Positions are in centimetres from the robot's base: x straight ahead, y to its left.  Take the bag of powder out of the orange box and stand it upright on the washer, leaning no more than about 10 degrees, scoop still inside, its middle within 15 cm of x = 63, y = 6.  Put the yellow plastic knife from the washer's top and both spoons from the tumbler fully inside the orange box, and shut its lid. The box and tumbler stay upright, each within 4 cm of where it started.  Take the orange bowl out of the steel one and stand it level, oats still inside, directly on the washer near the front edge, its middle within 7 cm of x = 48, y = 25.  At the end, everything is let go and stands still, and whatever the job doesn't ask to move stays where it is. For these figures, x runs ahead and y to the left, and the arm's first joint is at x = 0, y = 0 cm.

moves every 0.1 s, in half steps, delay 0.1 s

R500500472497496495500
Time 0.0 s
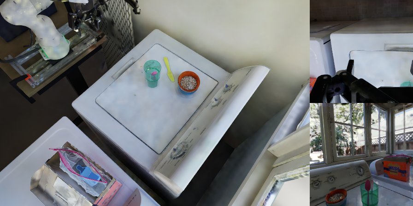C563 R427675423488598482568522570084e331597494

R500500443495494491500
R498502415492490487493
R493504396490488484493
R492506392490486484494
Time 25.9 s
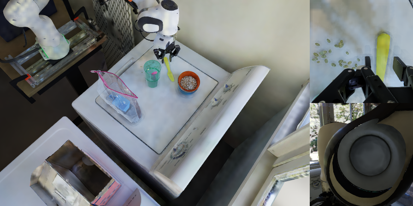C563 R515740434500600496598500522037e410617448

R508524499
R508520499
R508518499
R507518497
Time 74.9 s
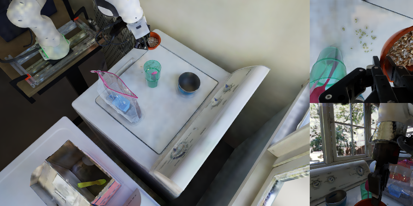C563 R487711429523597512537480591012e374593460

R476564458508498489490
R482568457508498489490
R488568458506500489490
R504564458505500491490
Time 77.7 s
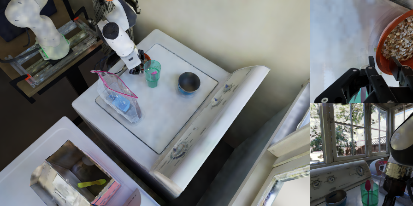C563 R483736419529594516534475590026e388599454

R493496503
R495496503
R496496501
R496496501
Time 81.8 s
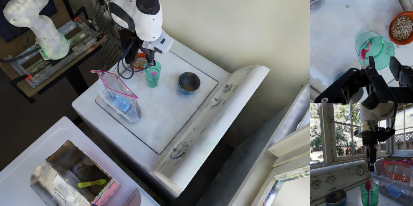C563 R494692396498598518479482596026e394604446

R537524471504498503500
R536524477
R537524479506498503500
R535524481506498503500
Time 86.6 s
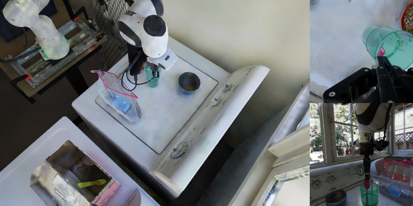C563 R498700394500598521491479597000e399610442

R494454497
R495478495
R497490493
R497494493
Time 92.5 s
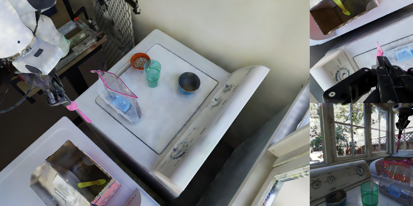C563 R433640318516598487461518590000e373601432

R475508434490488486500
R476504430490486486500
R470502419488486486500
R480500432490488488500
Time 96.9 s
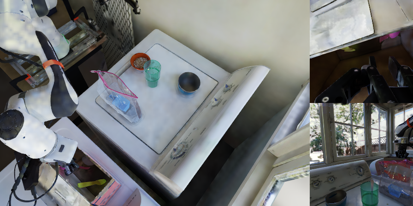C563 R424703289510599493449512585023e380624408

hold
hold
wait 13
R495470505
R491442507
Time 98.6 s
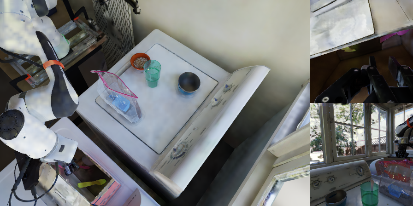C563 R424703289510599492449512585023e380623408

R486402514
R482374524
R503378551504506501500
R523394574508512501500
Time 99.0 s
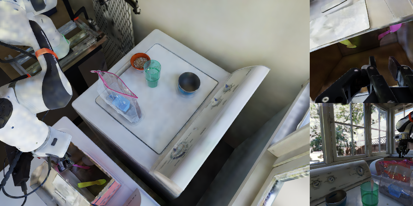C563 R423687292511599491450513586023e379618412

R545438590510514501500
R559474596510516503500
R561500596510516503500
R557506595512516504500
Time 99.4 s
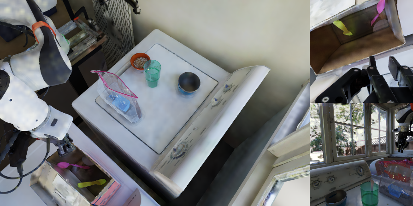C563 R430679304509599493457510590023e378612419

R553502591510518501500
R552494587510518501500
R552486587510520501500
R552480587510522503500
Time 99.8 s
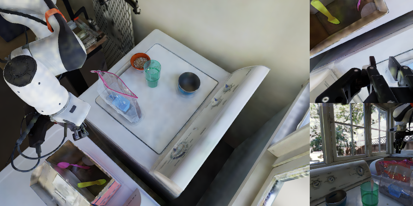C563 R439679316508600497466506594023e380607425

R552478587510522503500
R552476587512522504500
R550474586512524504500
R550472584512524504500
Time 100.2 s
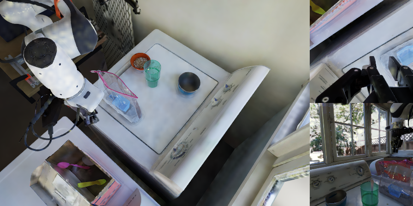C563 R448676328507600501477501597023e380605430

R550474582512524504500
R550476582512524504500
R550478582512524504500
R552486583512524504500
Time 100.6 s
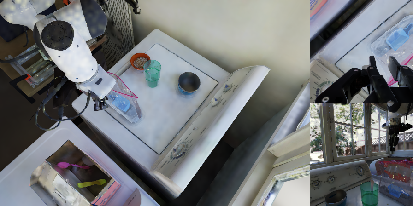C563 R457672342507600505491495599023e381603434

R554494583512524504500
R554498583512524504500
R554508583512524504500
R554514583512522502500
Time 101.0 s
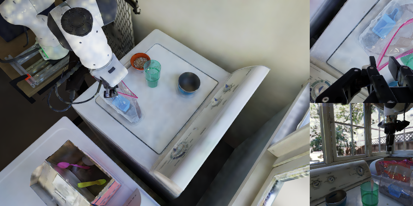C563 R465673354505599509503491600023e382602437

R554518583512522502500
R555526581512522500500
R557532577510522498500
R560536574510520498500
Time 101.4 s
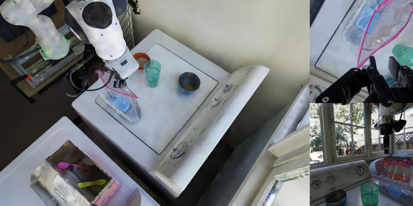C563 R472677366503599512513487598023e384601440

R560542572509520495500
R560546570509520495500
R559550567509520495500
R557550567511518496500
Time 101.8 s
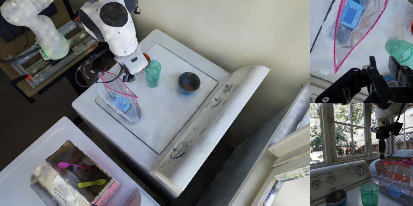C563 R480685376504599515522485596023e385601442

R555546563511518496500
R553540552509516493500
R548534542509514493500
R541524526507510495500
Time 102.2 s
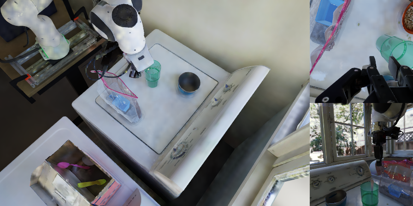C563 R484691385505598517528483594023e386601443

R538520520507510495500
R536516515507510495500
R538516516507508495500
R536516515507508495500
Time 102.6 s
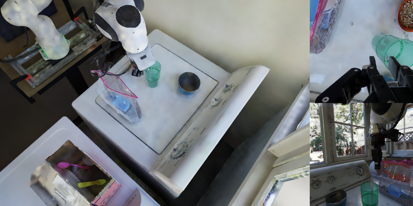C563 R486693387505598517530482594023e387601444

R536516513507506495500
R537514512505506495500
R537514512505506495500
R535514511507508495500
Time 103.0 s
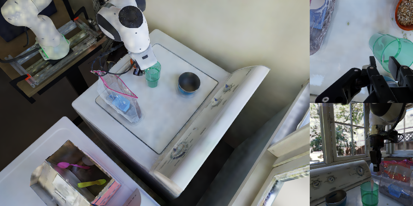C563 R487695389505598518532482593023e387601444

R531510507507506495500
R530506502505504495500
R528504500505504495500
R526502500505504495500
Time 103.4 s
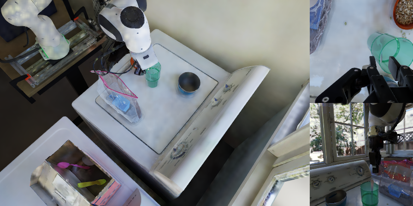C563 R488696390505598518533481592023e388602444

R526502500505504495500
R527502498505504495500
R523502497505502497500
R519500495
R513498494
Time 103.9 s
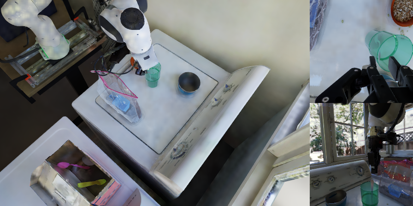C563 R490697391507598520534479592023e389602444

R509498495
R502498498
hold
R494498501
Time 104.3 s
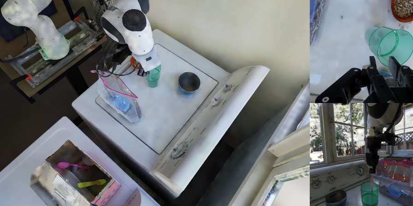C563 R492697390508598520534479592023e390603443

R493498503
R493498503
R494498501
R496498501
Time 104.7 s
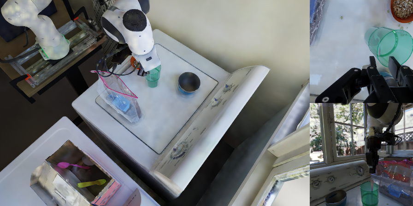C563 R492697390508598520534478591023e390603443

R496498499
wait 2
R497516504
R499534508498502500500
R501546510
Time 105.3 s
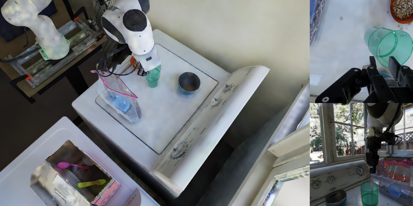C563 R491698391507598521534478591023e390603443

R502554512
R506552513
R508548511
R507534509
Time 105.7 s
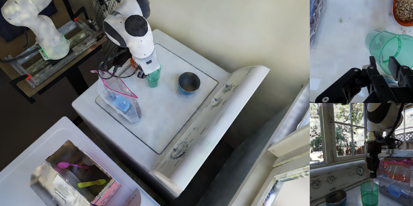C563 R491704392506598521534478591023e391604442

R507524507
R507514507497502495476
R507510505497502495476
R507508507497502495480
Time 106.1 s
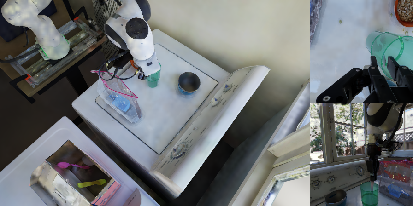C563 R492706392506598521535479591006e392604442

R505508507497502495490
R503508507
R497506506
R495506505
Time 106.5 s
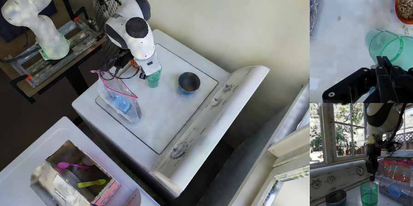C563 R493706392508598519534479592002e391604442

R493506503
R495506503
R496506501
R496506501
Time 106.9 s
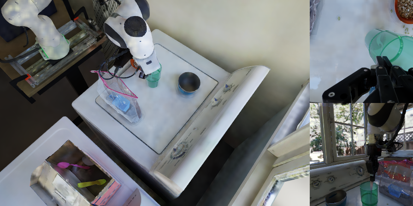C563 R492706393509598519535479591002e391603443

R497482504
R497460504
R499438506
R499416508
R501422504
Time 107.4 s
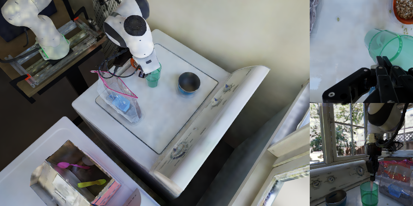C563 R492702394509598519536479591002e390603444

R502436500
R503456496
R503468494
R503474494
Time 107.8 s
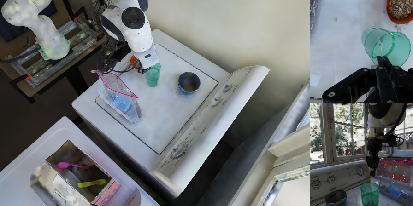C563 R492699394509598519536479591002e388602445

R503474494
R503476492
R503482492
R501490492
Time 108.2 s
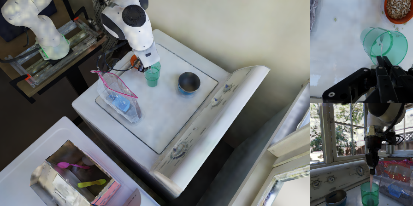C563 R492695394509598520535478591002e388602445

R499500494
R499504494
R499506496
R500506498
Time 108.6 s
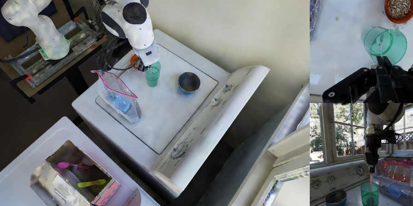C563 R492695394508598519535479591002e388602445

R500506498
R500504498
hold
hold
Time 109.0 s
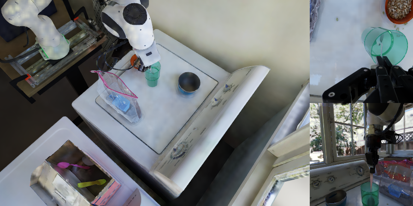C563 R492696394508598519535479591002e388602445

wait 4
R502468498
R502438500
R502394502
R497362504
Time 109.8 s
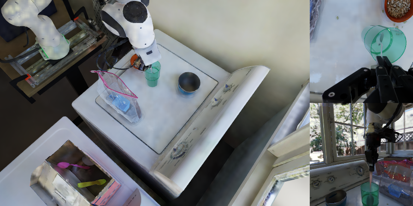C563 R493687393508598519535479591002e388601445

R493340505
R491334503
R477348480496492499498
R464364456492488499498
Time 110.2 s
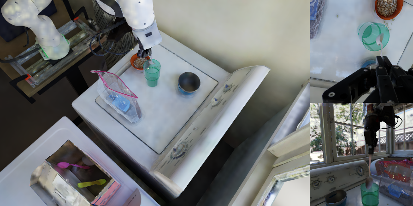C563 R492663391508598518534481592002e386600445

R454398441490484499498
R449424434490478497498
R449444434490476497498
R460464454494480497498
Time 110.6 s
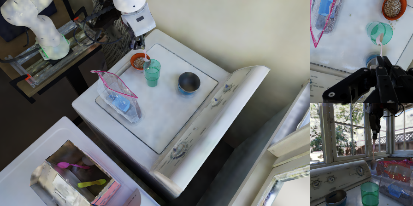C563 R486652382509599513529485594002e384600444

R462466454492480497498
R459462451492478497498
R454456445490476497498
R460464458492480497498
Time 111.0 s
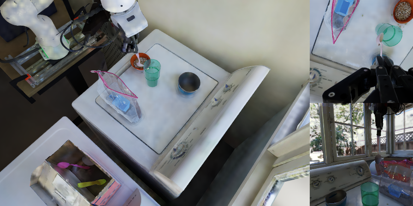C563 R480646373510599509522489597002e383600442

R458466453492478497498
R455468449490476497498
R448468440490474497498
R458474453492480497498
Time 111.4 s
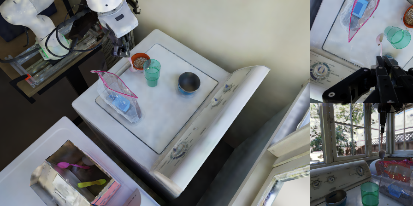C563 R474642364511599505515494599002e382600441

R457478449492478497498
R456482445490476497498
R449484436488474496498
R461488450490478497498
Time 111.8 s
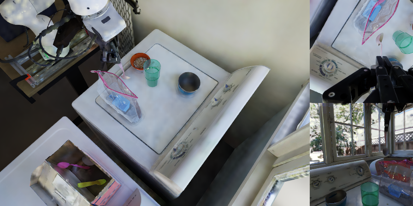C563 R465639354512599501506498600002e380600439

R462494444488478496498
R463498438487478494498
R458500427487476494498
R466502442489480494498
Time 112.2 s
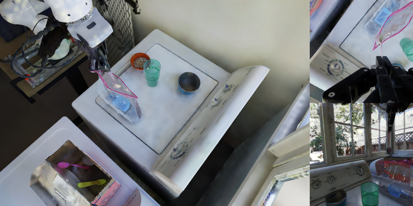C563 R458638345513599497499503600002e378600437

R464508440489478494498
R465512436487476494498
R460518427487474494498
R468518443489478494498
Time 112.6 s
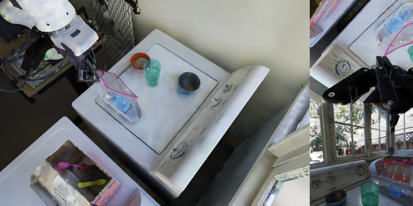C563 R451638335514599492491509599002e376600435

R466516440489478492498
R467514438489476492498
R462512432487474490498
R472512445491478491498
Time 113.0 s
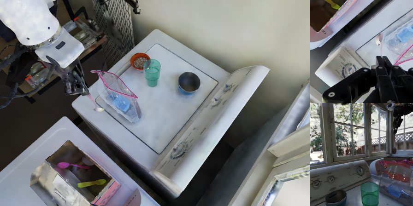C563 R444639325515598488483515597002e375601433

R472510443491478491498
R473508439490476488498
R470506431488474488498
R480504442490478488498
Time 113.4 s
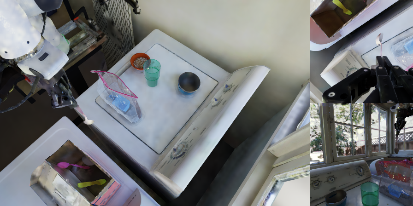C563 R438640317517597485476519595002e373602431

R477502440490478488498
R477498434488474486498
R473496423486472486498
R479496434488478488498
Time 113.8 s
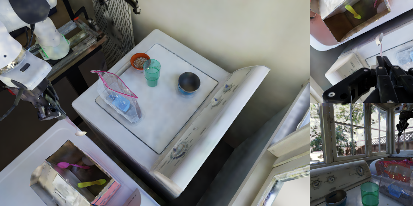C563 R430641307521596481467525591002e372603427

R480504430489478490498
R483510427487476490498
R478516418485472490498
R488514433489478490498
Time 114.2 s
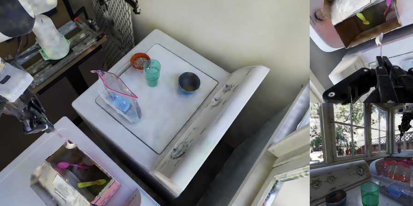C563 R424642298524595479460529587002e371606423

R500536447493482493498
R514556458497486495498
R524574463499486496498
R524560471499488496498
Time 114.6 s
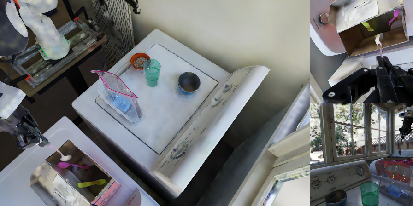C563 R421650292524595479456529585002e371609418

R526564478501490496498
R527570484500492498498
R528580486502492498498
R528566490500492498498
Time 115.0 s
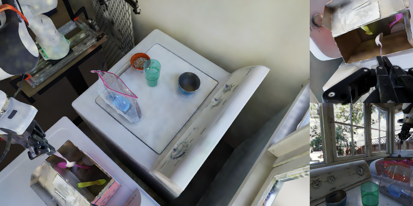C563 R423662289522596482454526585002e373613414

R526572492500492500498
R525578494502494502498
R525588494501494504498
R521572495501494504498
